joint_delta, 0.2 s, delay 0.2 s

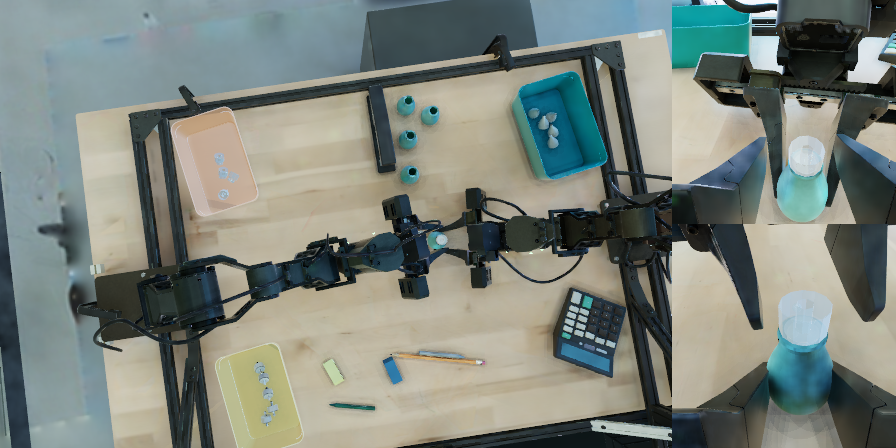R joints -3 111 21 64 1 0, 33 -75 26, 9 88 -47, 99 -10 1, 29. L joints 5 118 52 44 0 2, 34 -61 74, 6 -92 -38, -100 -5 -2, 37. Camera 34 131 1009, 6 -1 -100, -15 -99 0

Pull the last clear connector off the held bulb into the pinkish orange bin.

R499500500499500500486 L497509508503495500469
